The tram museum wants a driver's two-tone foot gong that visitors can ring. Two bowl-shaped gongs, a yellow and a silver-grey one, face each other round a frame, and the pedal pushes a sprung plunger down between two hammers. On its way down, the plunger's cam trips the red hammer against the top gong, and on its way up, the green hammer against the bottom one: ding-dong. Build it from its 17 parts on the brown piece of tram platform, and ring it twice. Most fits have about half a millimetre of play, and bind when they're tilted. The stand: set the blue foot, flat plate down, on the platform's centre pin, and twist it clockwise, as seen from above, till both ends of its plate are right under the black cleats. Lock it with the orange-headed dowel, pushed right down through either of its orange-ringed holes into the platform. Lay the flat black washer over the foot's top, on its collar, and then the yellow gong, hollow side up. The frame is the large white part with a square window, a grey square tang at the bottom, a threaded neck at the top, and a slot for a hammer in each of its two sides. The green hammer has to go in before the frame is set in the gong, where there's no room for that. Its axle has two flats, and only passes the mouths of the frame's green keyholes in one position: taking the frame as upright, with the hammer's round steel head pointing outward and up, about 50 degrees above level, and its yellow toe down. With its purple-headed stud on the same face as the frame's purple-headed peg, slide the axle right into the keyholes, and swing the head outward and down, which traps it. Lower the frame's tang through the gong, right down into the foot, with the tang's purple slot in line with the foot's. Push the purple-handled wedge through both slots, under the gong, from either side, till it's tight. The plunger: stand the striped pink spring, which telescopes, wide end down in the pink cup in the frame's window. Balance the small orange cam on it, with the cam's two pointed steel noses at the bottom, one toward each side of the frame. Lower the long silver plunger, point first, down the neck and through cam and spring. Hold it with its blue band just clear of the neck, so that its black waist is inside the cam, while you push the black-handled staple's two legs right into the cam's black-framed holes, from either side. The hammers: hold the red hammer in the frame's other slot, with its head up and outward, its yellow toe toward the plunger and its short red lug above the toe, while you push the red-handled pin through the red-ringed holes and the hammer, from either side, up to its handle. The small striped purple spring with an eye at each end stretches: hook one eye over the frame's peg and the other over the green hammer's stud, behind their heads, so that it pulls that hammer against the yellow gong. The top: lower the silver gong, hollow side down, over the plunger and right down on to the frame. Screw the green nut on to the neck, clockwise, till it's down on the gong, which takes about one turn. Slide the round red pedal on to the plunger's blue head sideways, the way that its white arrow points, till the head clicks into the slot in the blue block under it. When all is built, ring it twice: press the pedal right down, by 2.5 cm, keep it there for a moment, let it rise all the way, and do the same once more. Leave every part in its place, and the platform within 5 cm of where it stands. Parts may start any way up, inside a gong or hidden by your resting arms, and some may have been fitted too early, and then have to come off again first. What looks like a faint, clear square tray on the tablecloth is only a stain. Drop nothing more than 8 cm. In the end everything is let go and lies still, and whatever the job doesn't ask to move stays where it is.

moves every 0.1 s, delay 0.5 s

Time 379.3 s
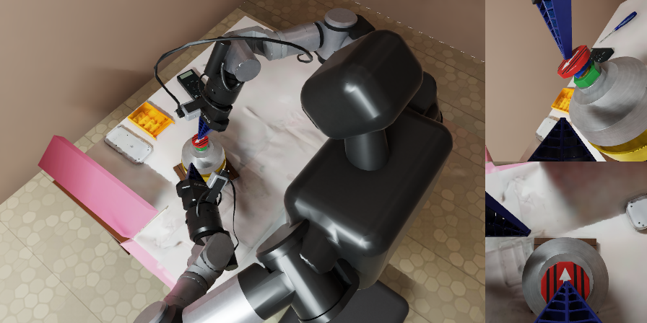C560 R470740402456585471443498582000e562678437 L464745387479510597574567509000e467699266

R503507500
R503507500
R503507500
R503507500
R503507500
R503507500
R503507500
R503507500
R503507500
R503507500
R503508500
R503509500
R503508500
R503508500
R503508500
R503508500
R503502500
R503496500
R503491500
R502489501
R501488500
R501487500
R501479501 L503502491500500494540
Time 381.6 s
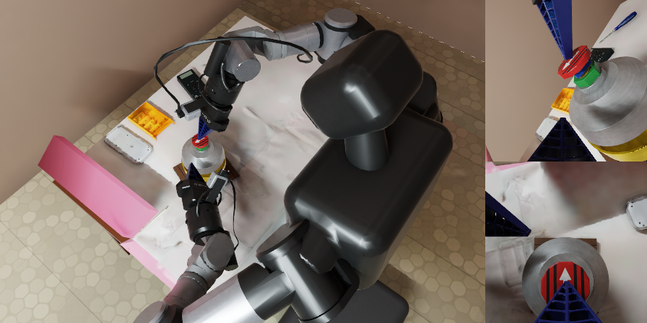C560 R470739402456585471443499582000e561677437 L464745387479510597574567509000e467699266

R502472502 L507504483501499487540
R507473510500500500540 L510505479501499484539
R515481519500501500540 L511504478501500484520
R519484523500501500539 L510505478501500484507
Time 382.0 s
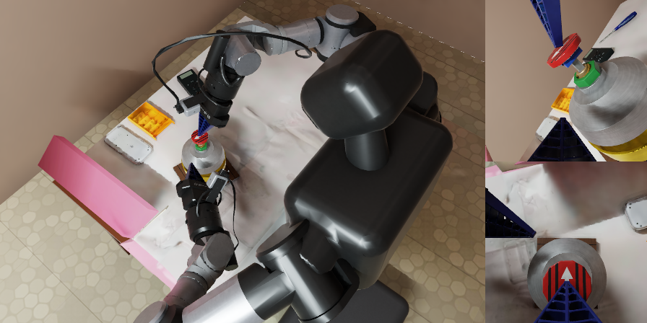C560 R471732402457586471443499582000e561674438 L465745386479510597575565509005e467698264

R519485521500500500520 L510506478500500484500
R518485521500500500507 L511505479500500484500
R517487519 L510504481501500486500
R512492513 L507504487500500491500
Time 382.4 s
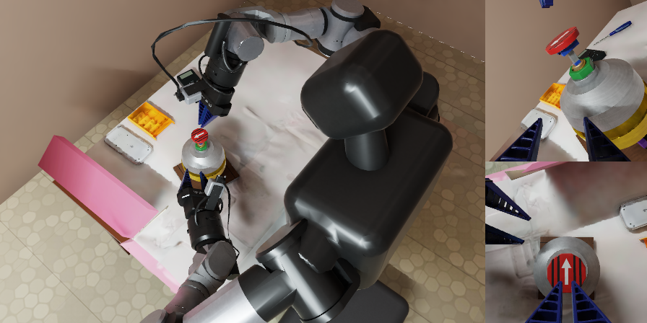C560 R474723406457586471444499583031e564669439 L467746379481512597586549511048e468696260

R505498505 L505504487500500491500
L507502486501500489500
L506504486500500491500
L504502493500500495500
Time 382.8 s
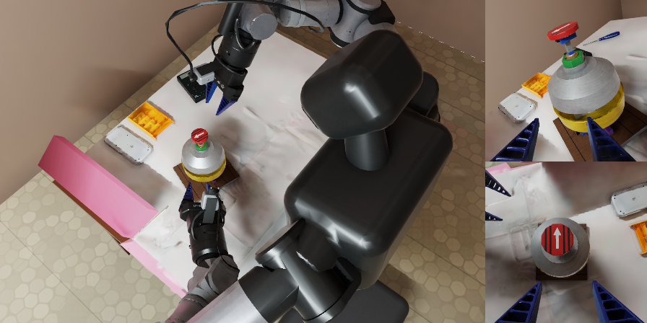C560 R482716415457586471443499582050e571666442 L471748370484515598595528512049e469691255

L503502494500500496500
L504501493501500494500
L503502492500500495500
L502502493500500496500
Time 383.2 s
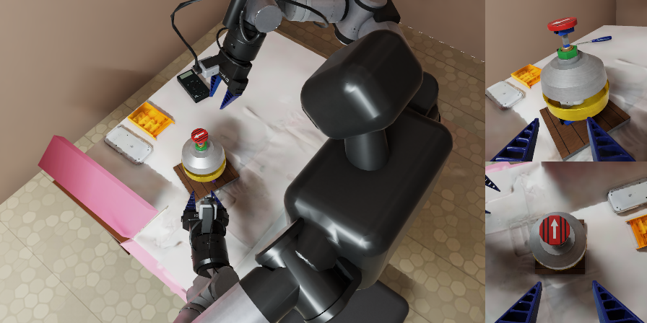C560 R483716416457586471444499583050e574666443 L473749365486517598598514512049e470688252

L502502494500500496500
L502502494500500496500
L502502493500500496500
L500502495
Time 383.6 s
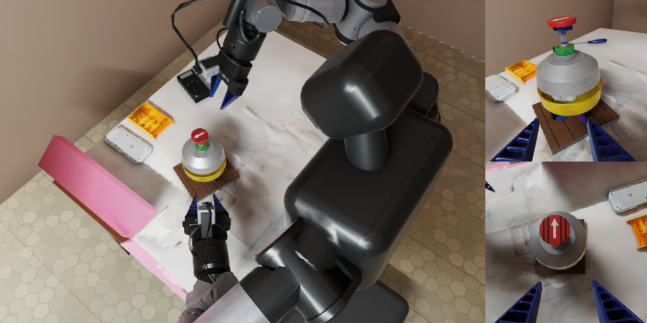C560 R483716416457586471444499583050e574666443 L475750362487517598599507512049e470687251

L499502498
hold
hold
hold
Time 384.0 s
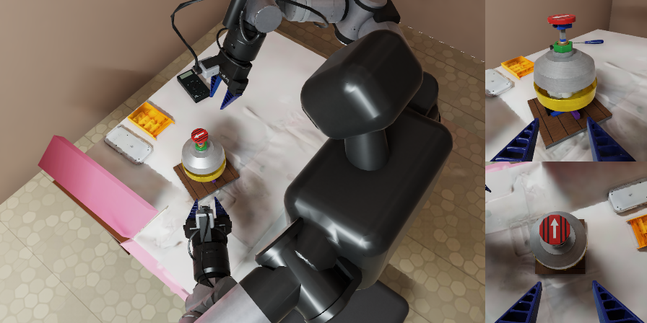C560 R483716416457586471444499583050e574666443 L476750361488517598599501512049e470686250

hold
hold
hold
hold
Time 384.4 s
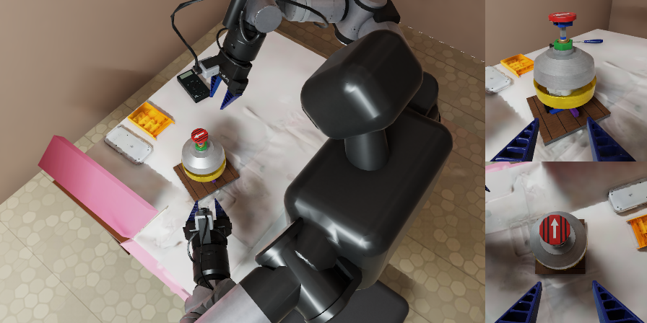C560 R483716416457586471444499583050e574666443 L476750360488517598599501512049e470685250

hold
hold
hold
hold
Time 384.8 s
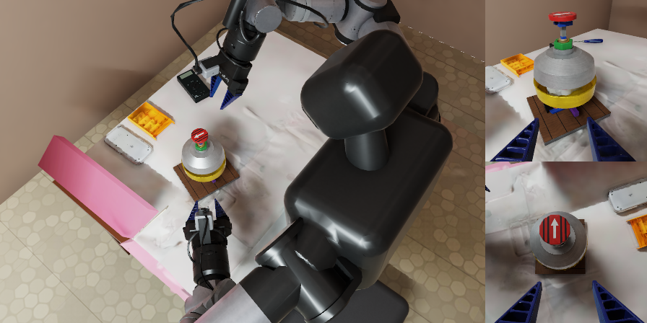C560 R483716416457586471444499583050e574666443 L476750360488517598599501512049e470685250

hold
hold
hold
hold
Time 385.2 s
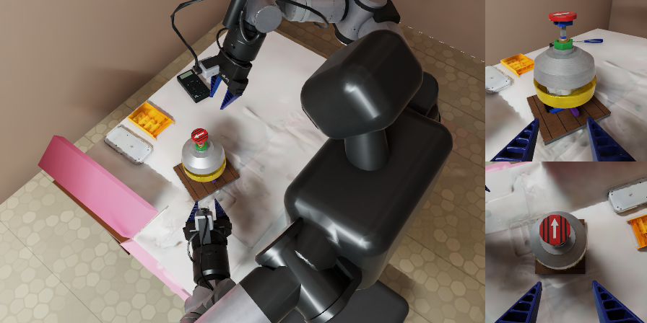C560 R483716416457586471444499583050e574666443 L476750360488517598599501512049e470685250

done
